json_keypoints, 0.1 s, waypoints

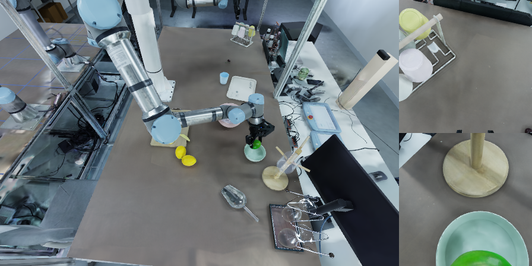R 729 -565 113, 21 -27 -94, -78 -63 0, 71. L 658 724 311, 19 -4 -98, 19 -98 7, 30. Camera 418 -1145 1008, -3 58 -81, 100 7 1
{"right": {"points": [703.1, -532.7, 226.0, 764.0, -536.0, 113.2, 693.6, -593.3, 113.4]}, "left": {"points": [635.0, 728.5, 428.5, 662.7, 699.8, 312.6, 653.3, 748.7, 309.0]}}

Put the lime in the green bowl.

{"right": {"points": [706.6, -534.4, 204.9, 751.0, -553.0, 92.0, 709.7, -582.8, 92.2]}, "left": {"points": [635.0, 728.5, 428.6, 662.7, 699.9, 312.7, 653.4, 748.6, 309.1]}}
